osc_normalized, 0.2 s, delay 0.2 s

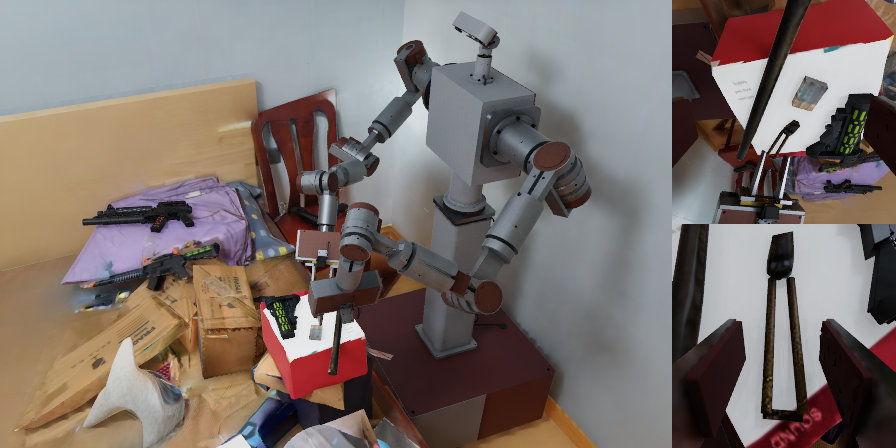R 558 205 465, 30 57 -76, 88 -47 -1, 37. L 587 424 566, -2 -37 -93, 100 -7 1, 84. Camera 951 1417 1552, -28 -78 -56, -94 34 0

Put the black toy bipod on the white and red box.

[-0.036, -0.056, 0.140, 0.000, 0.000, 0.000, 0.12, 0.000, 0.000, 0.000, 0.000, 0.000, 0.000, -1.00]
